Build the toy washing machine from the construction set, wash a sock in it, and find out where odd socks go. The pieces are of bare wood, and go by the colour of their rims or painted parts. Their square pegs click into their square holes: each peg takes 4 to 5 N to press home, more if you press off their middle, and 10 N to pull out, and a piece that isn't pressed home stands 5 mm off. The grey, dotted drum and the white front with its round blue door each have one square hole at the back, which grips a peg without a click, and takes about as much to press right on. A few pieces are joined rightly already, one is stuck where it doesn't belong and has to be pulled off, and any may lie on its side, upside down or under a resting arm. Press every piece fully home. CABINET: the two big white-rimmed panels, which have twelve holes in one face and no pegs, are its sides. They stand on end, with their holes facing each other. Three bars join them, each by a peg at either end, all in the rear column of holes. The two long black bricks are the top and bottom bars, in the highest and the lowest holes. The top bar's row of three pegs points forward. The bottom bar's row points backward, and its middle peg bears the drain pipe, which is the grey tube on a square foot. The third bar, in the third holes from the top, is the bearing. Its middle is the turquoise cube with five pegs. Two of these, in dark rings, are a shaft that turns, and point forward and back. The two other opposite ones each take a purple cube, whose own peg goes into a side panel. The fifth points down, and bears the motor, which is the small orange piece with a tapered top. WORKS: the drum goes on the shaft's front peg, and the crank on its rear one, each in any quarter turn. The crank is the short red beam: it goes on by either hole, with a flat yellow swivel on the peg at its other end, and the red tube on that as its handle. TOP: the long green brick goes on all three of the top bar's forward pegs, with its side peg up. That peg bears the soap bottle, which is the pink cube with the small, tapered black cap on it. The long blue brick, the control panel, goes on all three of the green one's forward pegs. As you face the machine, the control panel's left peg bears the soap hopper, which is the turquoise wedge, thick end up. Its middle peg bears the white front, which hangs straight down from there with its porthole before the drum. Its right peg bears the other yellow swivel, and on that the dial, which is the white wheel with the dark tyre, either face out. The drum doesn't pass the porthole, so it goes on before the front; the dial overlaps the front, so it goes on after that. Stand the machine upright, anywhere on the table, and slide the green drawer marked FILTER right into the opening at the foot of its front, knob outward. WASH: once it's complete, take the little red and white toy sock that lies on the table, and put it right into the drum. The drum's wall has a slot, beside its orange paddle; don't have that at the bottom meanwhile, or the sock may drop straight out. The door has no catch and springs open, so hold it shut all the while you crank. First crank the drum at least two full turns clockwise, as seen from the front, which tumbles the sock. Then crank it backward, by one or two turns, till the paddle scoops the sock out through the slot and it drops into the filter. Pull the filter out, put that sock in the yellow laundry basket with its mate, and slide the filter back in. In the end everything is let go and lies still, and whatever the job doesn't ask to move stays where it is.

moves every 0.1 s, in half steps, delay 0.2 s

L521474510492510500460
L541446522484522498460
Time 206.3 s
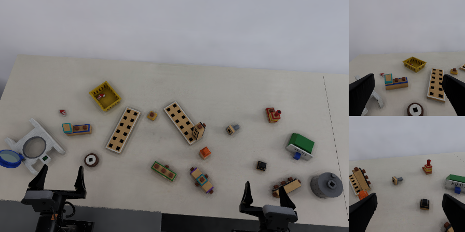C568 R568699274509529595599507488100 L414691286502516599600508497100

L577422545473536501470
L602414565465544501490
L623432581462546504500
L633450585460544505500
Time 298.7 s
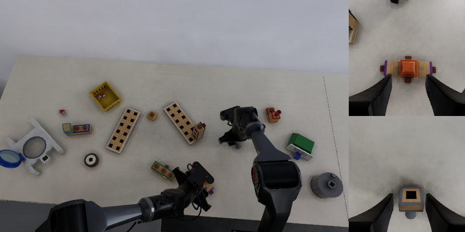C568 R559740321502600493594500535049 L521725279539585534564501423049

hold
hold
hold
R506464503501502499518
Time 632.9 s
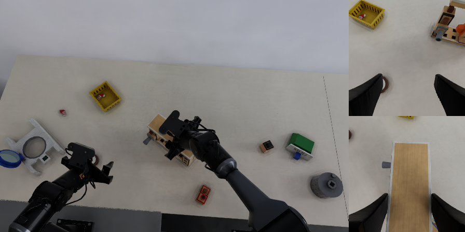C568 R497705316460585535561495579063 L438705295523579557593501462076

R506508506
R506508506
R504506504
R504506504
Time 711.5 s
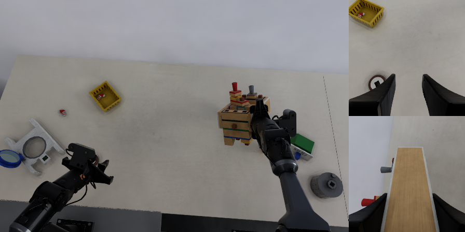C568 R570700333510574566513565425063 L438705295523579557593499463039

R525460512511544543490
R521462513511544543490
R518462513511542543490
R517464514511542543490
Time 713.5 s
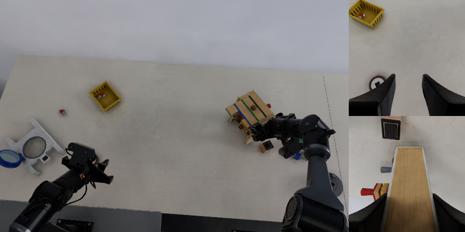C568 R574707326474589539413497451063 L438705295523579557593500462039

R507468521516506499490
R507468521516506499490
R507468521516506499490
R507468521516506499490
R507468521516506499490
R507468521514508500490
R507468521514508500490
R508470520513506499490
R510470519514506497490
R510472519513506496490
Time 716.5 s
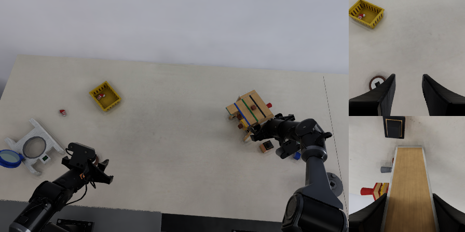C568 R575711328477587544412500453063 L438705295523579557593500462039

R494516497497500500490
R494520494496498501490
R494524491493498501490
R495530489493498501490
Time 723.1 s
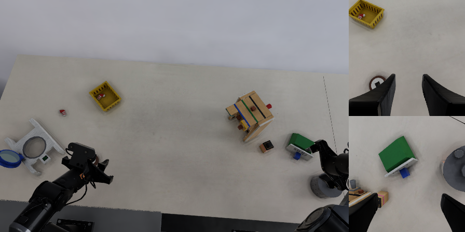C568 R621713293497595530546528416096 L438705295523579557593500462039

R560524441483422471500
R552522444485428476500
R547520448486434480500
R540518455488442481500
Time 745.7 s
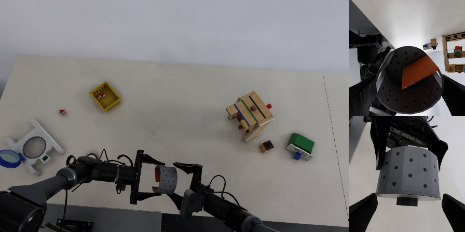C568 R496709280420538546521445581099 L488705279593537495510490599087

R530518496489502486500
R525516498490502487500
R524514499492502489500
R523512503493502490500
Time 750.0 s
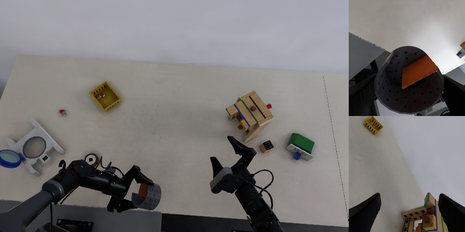C568 R538687302467533588549426547088 L473714268570570487557456569087

R641558513445560509500 L426518544569540536490
R627562499440554516500 L427512551569540536490
R595554489441540534500 L430500560570540538490
R565544487446528550500 L433492565572538536490
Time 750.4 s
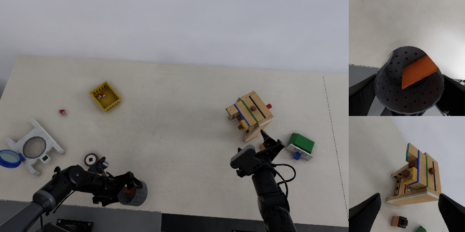C568 R563693308500555583564436542088 L461718271553585499579451537087

R530514513462508567500 L437480573572538536490
R509492541478498577500 L442472576570540535490
R514490572493490573500 L448462576569538534490
R525498592500488566500 L455454574567536532490
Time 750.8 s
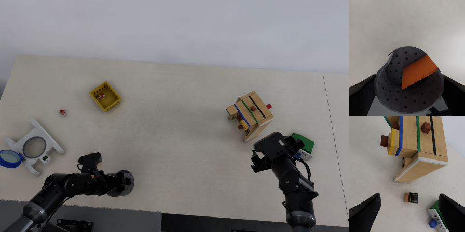C568 R575699308495576565584469544088 L449717279537591519592462503087

R520504567502490542500 L464450569562532529490
R507504535502494523500 L471448565558530528490
R493500510501496510500 L478448558552528525490
R491498503501496507500 L484446552548526521490
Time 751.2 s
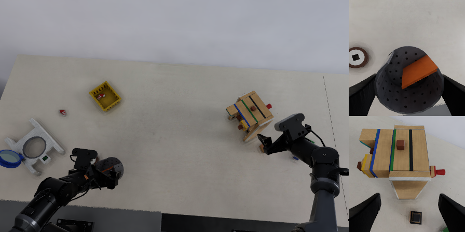C568 R580698320470572563589497546088 L441712287526588540595482476087

R494498503500496506500 L494458540535518513490
R494498503 L501470530524510505490
R496498504 L505478523517506500490
R496500501 L508480520514504497490
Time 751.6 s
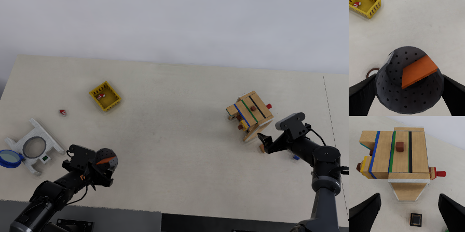C568 R579698320468571563588498547088 L437707292522582552593498463087

R496502501 L510480519513502496490
R496502501 L510480519513502496490
R496502501 L510482519513502496490
R496502501 L510482519513502496490
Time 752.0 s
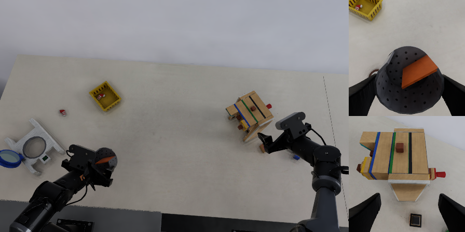C568 R579698320468571563588497548088 L437707292522582553592500462087

R496502501 L508482520513502496490
R496502501 L510480521513502496490
L511480520513502496490
L510480519511502497490
L510480519511502497490
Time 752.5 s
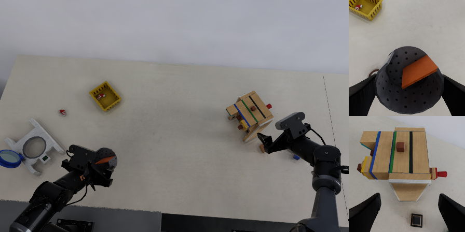C568 R579698320467571562588499548088 L437707292522582553592500462087

L511480520513502496490
L511480520511502495490
L511480520511502495490
L511480520513502496490
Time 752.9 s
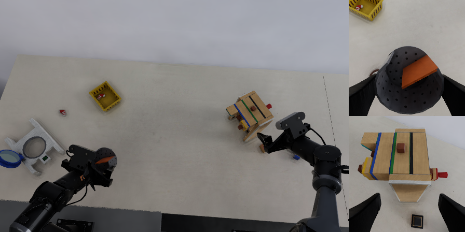C568 R579698320466571562588499548088 L437707292522582553592500462087

L511480520511502497490
L510480519513502496490
L511480520513502496490
L511480520511502495490
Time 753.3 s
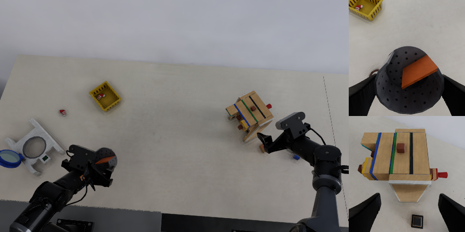C568 R579698320466571562588499548088 L437707292522582553592500462087

L511480520511502495490
L511480520511502497490
L511480520511502497490
L510480519513502496490
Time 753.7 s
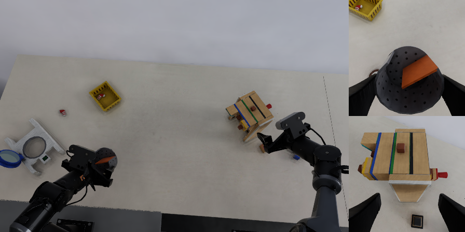C568 R579698320466571562588499548088 L437707292522582553592500462087

L511480520511502495490
L511480520511502495490
R493512513 L511480520511502495490
R486522522 L511480520513502496490
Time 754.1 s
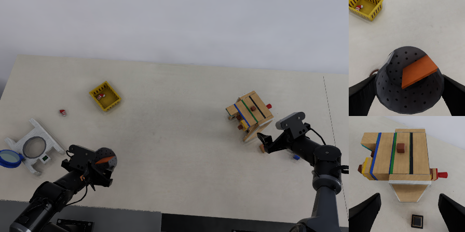C568 R579698320466571562588499548088 L437707292522582553592500462087

R484526527499500499500 L510480519511502497490
R484526524 L510480519511502497490
R488524520 L508480520511502495490
R490518515 L511480520511502495490
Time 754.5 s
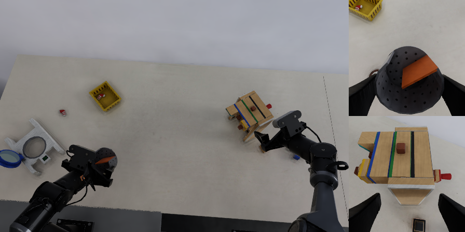C568 R577701323465571561587501549088 L437707292522582553592500462087

R490516513 L511480520513502496490
R491516511 L511480520511502497490
R491518511 L510480519511502497490
R491518511 L511480520513502496490
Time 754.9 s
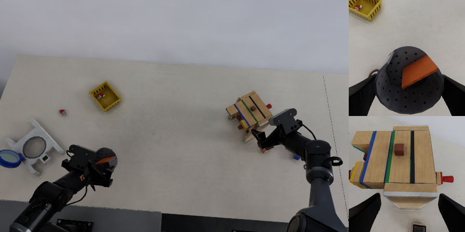C568 R576704325466571562587500548088 L437707292522582553592500462087

R491514508 L511480520511502495490
R491512508 L511480520511502495490
R494510506 L510480519513502496490
R494508503 L511480520511502497490
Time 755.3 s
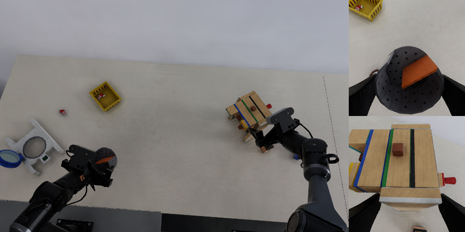C568 R575706327465571562588501548088 L437707292522582553592500462087

R496506501499500499460 L511480520511502497490
R497504500499500499460 L510480519511502495490
R497504500499500499460 L511480520511502495490
R497504500500500497460 L510482519510502496490
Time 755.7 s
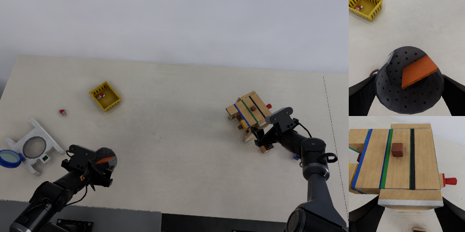C568 R575706328466571562588501548069 L437707292522582553592500462087

R499504501500500497460 L510480519511502497490
R497504500500500497460 L510480519511502497490
R497504500 L510482519511500497490
R497504500 L510480519511500495490
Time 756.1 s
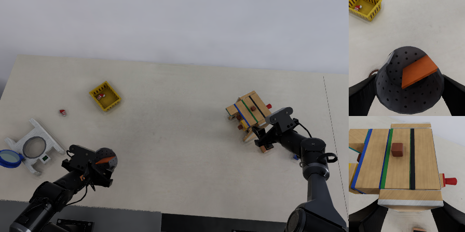C568 R575706328466571562588501548063 L437707292522582553592500461087

R496504499 L510480519511502495490
R496504499 L510482519511502495490
R496504499 L511480520510502496490
R497504500 L511480520511502497490
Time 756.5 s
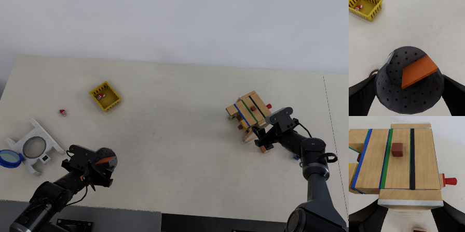C568 R575706328466571562588501548063 L437707292522582553592500462087

R497504500 L510480519513502496490
R497504500 L508480520511502495490
R497504500 L510480519511502495490
R497504500 L511480520511502497490
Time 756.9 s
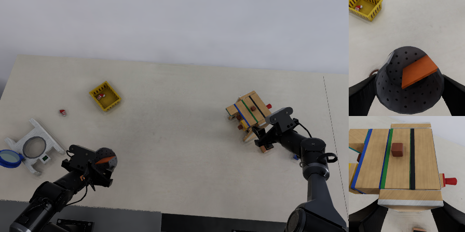C568 R575706328466571562588501548063 L437707292522582553592500461087

R497504500 L510480519511500497490
R497502500 L508480520511500497490
R497502500 L510480519511502495490
R497504500 L511480520511502495490
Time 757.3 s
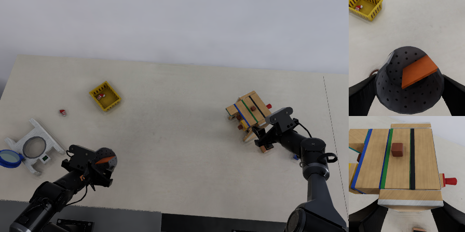C568 R575706328466571562588501548063 L437707292522582553592500462087

R497504500 L511480520510502496490
R497504500 L510480519511502497490
R497502500 L510480519511502497490
R497502500 L510480519511502495490
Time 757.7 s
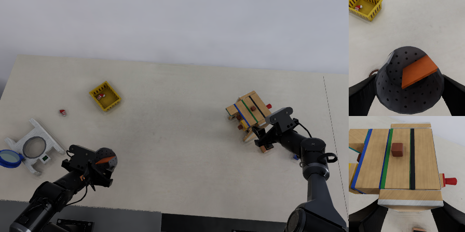C568 R575706328466571562588501548063 L437707292522582553592500462087

R497504500 L511482520511502495490
R497504500 L511480520510502496490
R497502500 L510480519511502497490
R497502500 L510480519511502497490
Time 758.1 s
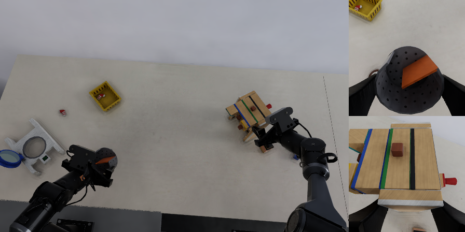C568 R575706328466571562588501548063 L437707292522582553592500461087

R497504500 L508480520513502496490
R497504500 L510480519511500495490
R497502500 L510480519511502495490
R501500499 L539486515510510490490
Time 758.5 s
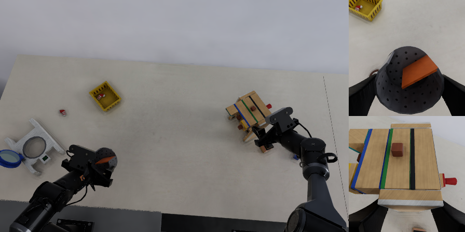C568 R575706328466571562588501548063 L437707292522582553592500461087

R506498497 L569490511509520483490
R506498497 L606486520517528475490
R504498499 L628482529525534468490
L621482541533526474490
L602484551537516481490
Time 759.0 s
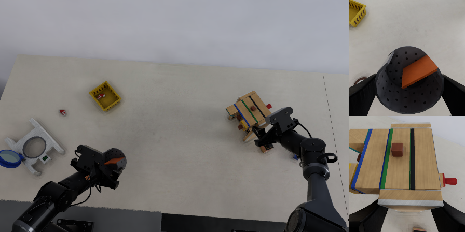C568 R575706328466571562588501548063 L448707292535578551587493452087

L572500575544500499490
L555512591551490512490
L568508593555496511490
L591496588554504501490
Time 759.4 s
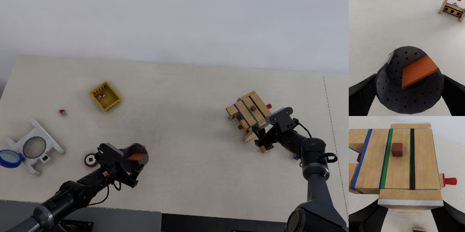C568 R575706328466571562588501548063 L464709298547567557581494441087

L633480566550522482490
L663470545546534470490
L676470535542540465490
L679472532542540465490
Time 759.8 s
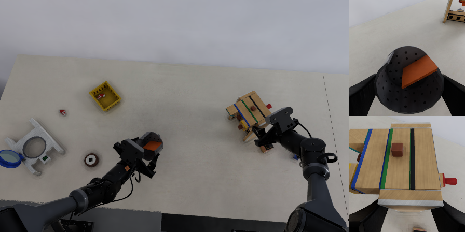C568 R575706328466571562588501548063 L478714309548555569578510438087

L676474535544538465490
L675476537546538467490
L672476537547536468490
L671476538547536468490
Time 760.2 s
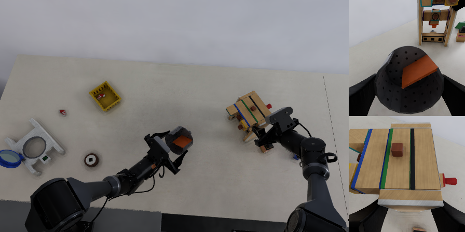C568 R575706328466571562588501548063 L505716314568536564564513425087

L666478534547536468490
L665480532549536470490
L645474535536524476490
L627468541523514483490
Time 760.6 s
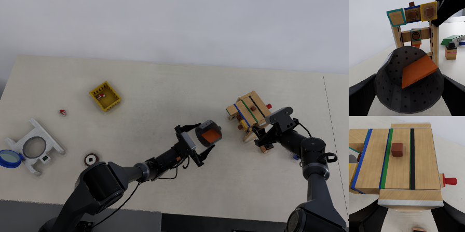C568 R575706328466571562588501548063 L532719322583514555551522417087

L579466527513506487490
L541470511507504490490
L517476497506502492490
L511478495506502492490
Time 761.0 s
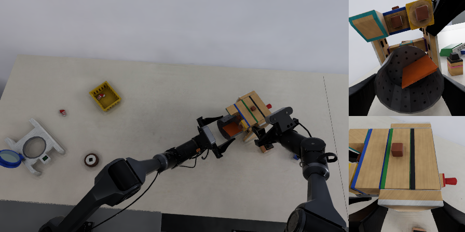C568 R575706328466571562588500548063 L549719328587505549546528416087

L511474492507502490490
L511472495506502489490
L511470495506502489490
L511470495506502489490
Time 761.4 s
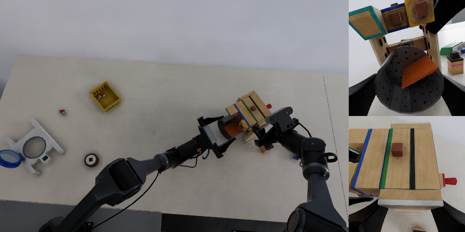C568 R575706328466571561588500548063 L550720328587506549546528416087

L510470496506502489490
L510470496506502489490
L510470496506502489490
L510470496506502489490
L510470496506502489490
L509472494507502490490
L506478494504502493490
L503488497
L501492499
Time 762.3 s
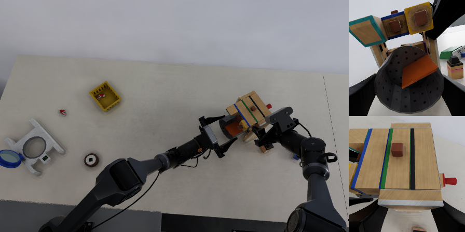C568 R575706328466571561588500548063 L551718328587502549546528416087

L501492499
L501492499
L501492499
L501492499
L501494499
L501494499
L501494499
L500494500
L500496500
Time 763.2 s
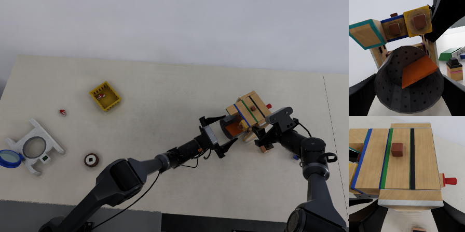C568 R575706328466571561587500548063 L551717328588501548546528416087

L503488506504500499490
L504482510508500500490
L511484509507502502490
L514492506
L513502504
L511506506
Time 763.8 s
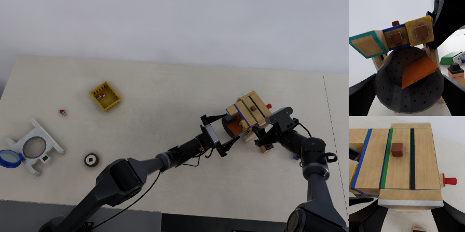C568 R575706328466571561587500548063 L552714328588499548546529416087

L513508507
L513506507
L513506507
L510506504
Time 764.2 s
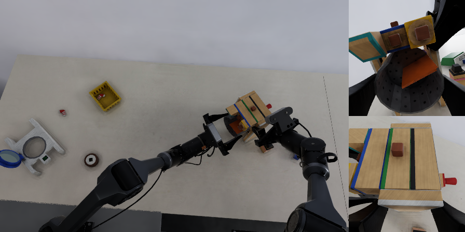C568 R575706328466571561587500548063 L554714330588499548546530416087

L507506502
L506506500
L504508501
L503508500
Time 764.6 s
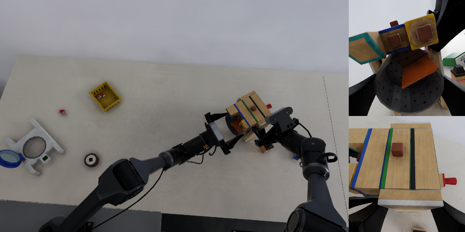C568 R575706328466571561587500548063 L556714330588499548546530416087

L501506499
L501506499
L501508499
L500508500
L500508500
L500508500
L500506500
L500508500
L500506500
L500506500
L500506500
L500506500
L500506500
L500506500
hold
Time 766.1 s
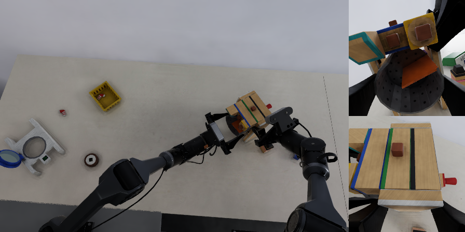C568 R575706328466571561587500548063 L556714330588499548546530416087

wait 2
L496502507
L493502513500498500490
L493504515
L494502511
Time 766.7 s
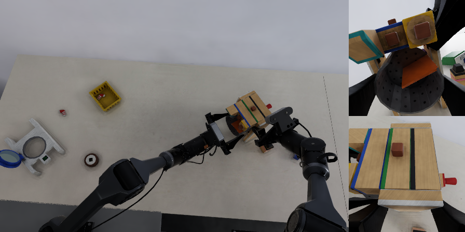C568 R575706328466571561587500548063 L556715330588500547545531416087

L496502510
L497500508
L498500507
L498500507
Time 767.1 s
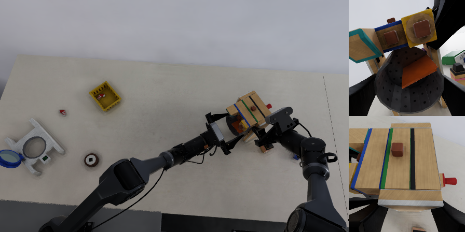C568 R575706328466571561587500548063 L556715330588500547545531416087

L501500507
L503500506
L504500504
L503500506
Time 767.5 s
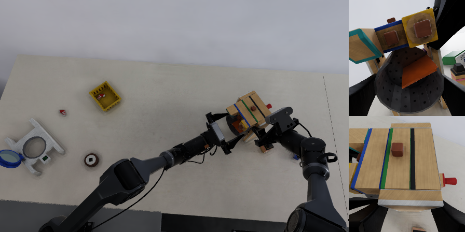C568 R575706328466571561587500548063 L557715331588500547545531416087

L504500504
L504500504
hold
hold
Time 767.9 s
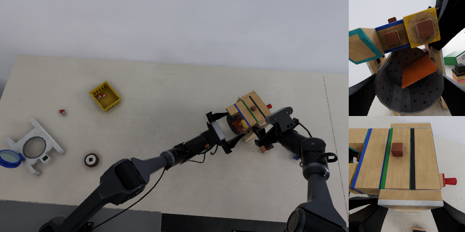C568 R575706328466571561588500548063 L557715331588500548545531416087

hold
hold
R485508493497496503490 L503496500501500499490
R472514488494492506490 L506492500
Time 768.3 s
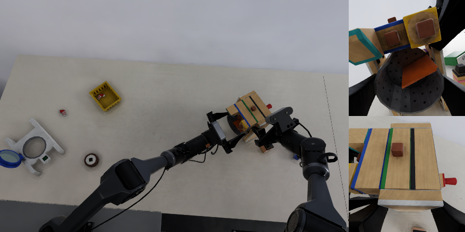C568 R575706328466571561588500548063 L558715332588500548545531416087

R472514488494492506490 L506490500
R468518484493492507490 L508488500
R462520481491490508490 L510486499501502496490
R458522477490488510490 L511482497
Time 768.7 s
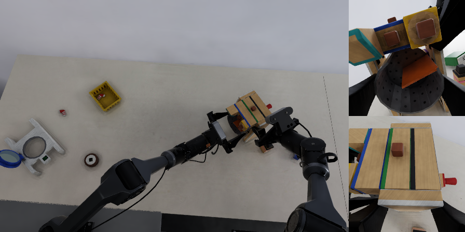C568 R575706328466571561588500548063 L558715332588500548546531417087

R458522477490488510490 L509482497
R454524475489486511490 L510482496
R448526472487484513490 L510478496
R444528471486484514490 L510476496503502494490
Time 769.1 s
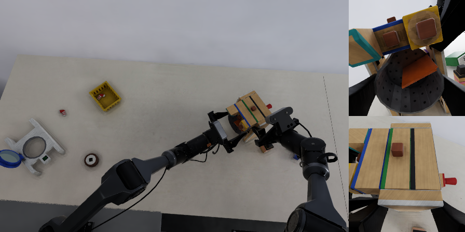C568 R575706328466571561588500548063 L559715332588500548546531417087

R438530468486482514490 L511474495503502494490
R438530468484482515490 L511474495503502494490
R438530468484482515490 L511476495503502494490
R438530468486482514490 L510474493503504494490
